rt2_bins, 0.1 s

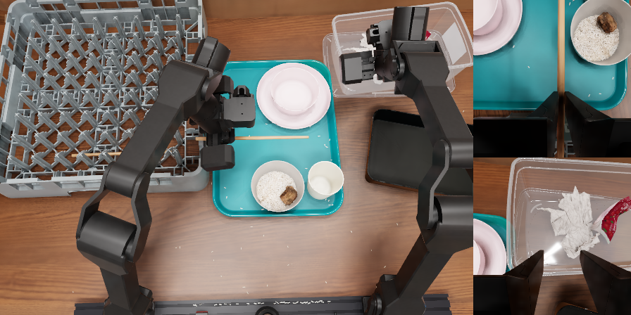R 522 -280 149, 59 -7 -80, 5 -99 12, 35. L 354 49 150, 0 -33 -94, -100 1 0, 4. Camera 35 31 911, 34 1 -94, -2 -100 -2

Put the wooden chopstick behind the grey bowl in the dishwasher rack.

0 112 143 129 126 125 133 154 130 150 130 130 128 127 255
